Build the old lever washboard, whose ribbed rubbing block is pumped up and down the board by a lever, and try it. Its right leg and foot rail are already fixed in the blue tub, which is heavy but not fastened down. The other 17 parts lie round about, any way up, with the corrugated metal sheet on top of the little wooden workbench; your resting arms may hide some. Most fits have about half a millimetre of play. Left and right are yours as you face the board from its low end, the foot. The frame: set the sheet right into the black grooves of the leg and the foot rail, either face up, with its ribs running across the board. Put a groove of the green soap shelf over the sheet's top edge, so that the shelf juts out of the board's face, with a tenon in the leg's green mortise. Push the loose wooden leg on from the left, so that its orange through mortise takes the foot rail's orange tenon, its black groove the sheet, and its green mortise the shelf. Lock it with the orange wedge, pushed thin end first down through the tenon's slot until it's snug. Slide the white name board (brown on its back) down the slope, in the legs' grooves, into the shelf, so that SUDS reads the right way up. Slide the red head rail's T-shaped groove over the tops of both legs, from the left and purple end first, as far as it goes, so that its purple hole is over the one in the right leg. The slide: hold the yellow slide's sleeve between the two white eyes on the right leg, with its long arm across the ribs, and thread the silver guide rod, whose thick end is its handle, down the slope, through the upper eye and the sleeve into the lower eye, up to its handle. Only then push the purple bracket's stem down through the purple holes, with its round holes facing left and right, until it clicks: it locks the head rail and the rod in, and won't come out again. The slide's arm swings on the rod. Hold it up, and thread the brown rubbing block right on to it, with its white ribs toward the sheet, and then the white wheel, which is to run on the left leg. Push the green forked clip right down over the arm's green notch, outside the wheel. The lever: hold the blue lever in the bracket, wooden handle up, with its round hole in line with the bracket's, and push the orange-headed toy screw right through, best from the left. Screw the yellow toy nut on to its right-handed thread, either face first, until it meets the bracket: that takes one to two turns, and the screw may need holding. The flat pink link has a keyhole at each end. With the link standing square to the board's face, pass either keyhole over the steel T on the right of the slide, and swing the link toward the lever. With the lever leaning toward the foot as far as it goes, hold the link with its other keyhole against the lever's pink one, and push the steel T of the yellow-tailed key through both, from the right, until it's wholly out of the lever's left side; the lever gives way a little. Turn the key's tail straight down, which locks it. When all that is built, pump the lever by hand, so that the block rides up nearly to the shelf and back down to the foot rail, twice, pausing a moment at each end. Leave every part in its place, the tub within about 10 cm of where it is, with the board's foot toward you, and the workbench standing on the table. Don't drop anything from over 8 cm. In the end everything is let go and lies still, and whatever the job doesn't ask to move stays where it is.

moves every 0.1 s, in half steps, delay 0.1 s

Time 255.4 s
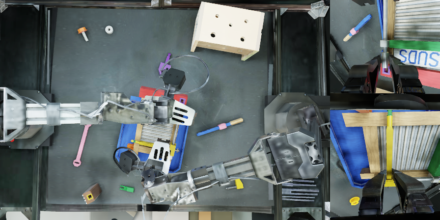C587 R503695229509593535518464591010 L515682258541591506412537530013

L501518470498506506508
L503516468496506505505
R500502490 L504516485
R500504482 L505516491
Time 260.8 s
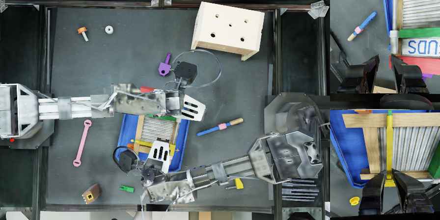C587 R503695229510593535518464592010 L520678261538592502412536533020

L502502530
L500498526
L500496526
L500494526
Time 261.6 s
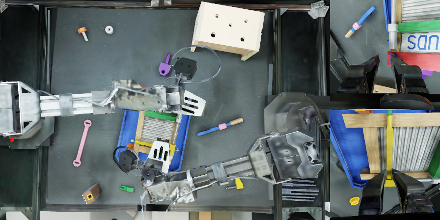C587 R503695229510593535518464592010 L520679264538592503412535531020

L503494500
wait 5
L498502493
L497504487
L496506486
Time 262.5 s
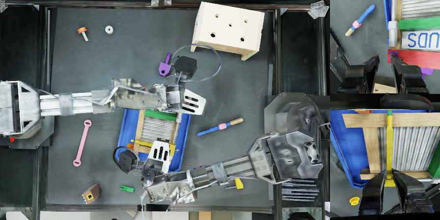C587 R503695229510593535518464592010 L520678265539592504412536532020

L495506483
L494508479
L492506481
L492508481
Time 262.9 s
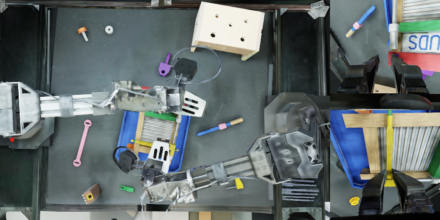C587 R503695229510593535518464592010 L520679263539592504412536532020

L492506481
L494502482
L492502481
L491502477
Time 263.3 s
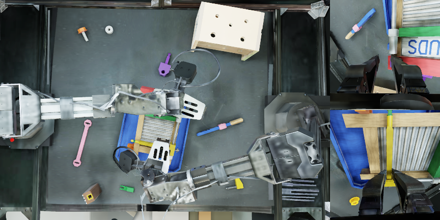C587 R503695229510593535518464592010 L520680262539592504412536532020

L492504475
L493502477
L493504477
L492504478
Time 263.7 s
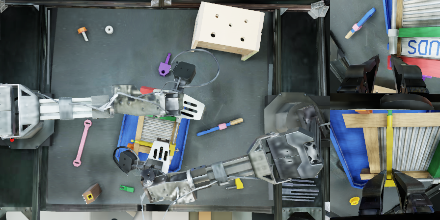C587 R503695229510593535518464592010 L520680262539592505412536531020

L492504478
L492504478
L495502478
L496502479
L496502479
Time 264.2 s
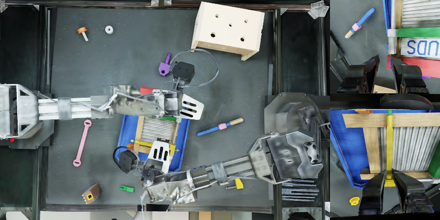C587 R503695229510593535518464592010 L519680262539592505412536531020

L496504479
L496502479
L499504479
R500500500500500500514 L499504479
R500500500500500500508 L499504479
R500502500500500500505 L498504480
R497500503 L498504480
R496500507 L498504480
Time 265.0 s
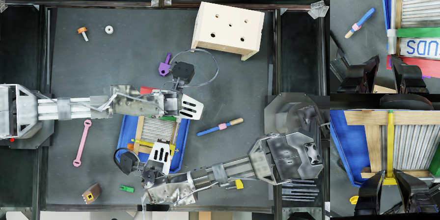C587 R503695228510593535517464592017 L519680262539592505412536531020

R498500506 L498504480
R498502506 L498504480
R499500504 L498504480
R499500504 L498504480
R499500504 L498504480
R497500503 L498504480
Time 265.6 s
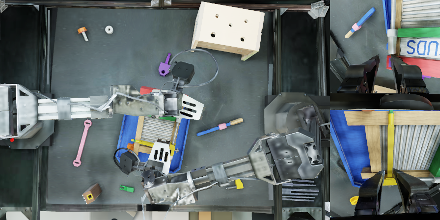C587 R503696228510593535517464592017 L519680262539592505412536531020

L498504480
L498504480
L498504480
L498504480
R498470493 L496494486
R496440486503498500500 L494484492
R500420497508492496523 L486464507499504504506
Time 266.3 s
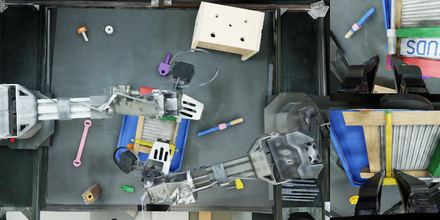C587 R503692229511593535518463591017 L519679262539592505412536531020

R505414509512484495523 L481446520498504506506
R512420523516480493514 L479446548498502509500
R513426534518480491500 L481448583501498511500
R513438531516482493500 L483458600501496511500
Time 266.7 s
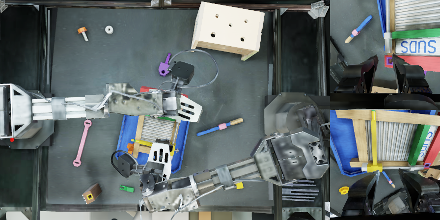C587 R505680234513588545505454589040 L515673262532595501411530534025

R512442533516482493500 L484484611500494516500
R512444536516482493500 L483512613500494518500
R515446538518480491500 L483526613499496520500
R513464526512488495500 L488520588500496513500
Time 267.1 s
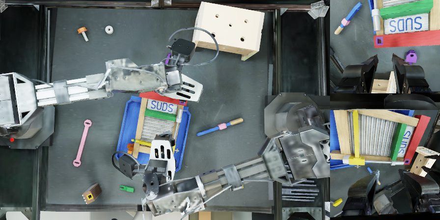C587 R507670240512583554493446584040 L512671276522597500408521534025

R514468527514488493500 L489532584500494513500
R517462532515486491500 L489544584500496513500
R518454538517482488500 L485554594500496516500
R514466527514488493500 L487540585501494511500
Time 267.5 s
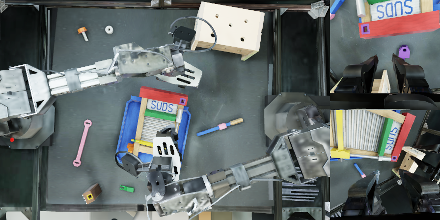C587 R509663246511578562483441578040 L510677284514599499407514534025

R514468527514488493500 L487544582501494511500
R515462533515486491500 L488554578501496511500
R518454538516482490500 L484566585500496513500
R513466529514488493500 L485550575501496508500
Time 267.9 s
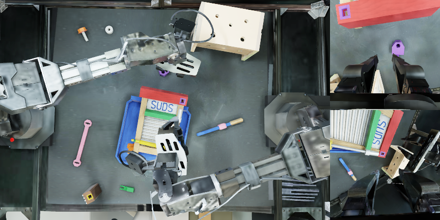C587 R512656251509572568473436572040 L508686292507600498406507534025

R512468530514488493500 L485552575501494508500
R513466534515486491500 L486558571502496510500
R515462538516486490500 L486562571502496510500
R512466533515488491500 L486554568502496507500
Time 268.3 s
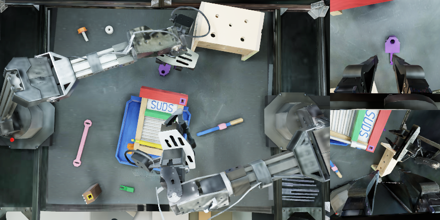C587 R514650257506567574464432564040 L507695299501600498406502535025

R510472529514490493500 L487532557502494504500
R510476526511490493500 L490514546502494501500
R508478522509492495500 L492504538
R505484519509492495500 L492504535
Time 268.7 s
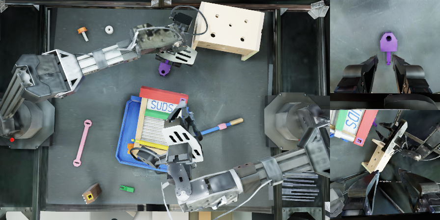C587 R516645261504562578457430557040 L506698302499600497406500534025

R505488517508494496500 L493504533
R504490514508494496500 L492502535
R504490514505496497500 L493502531
R503492513507496495500 L495500519
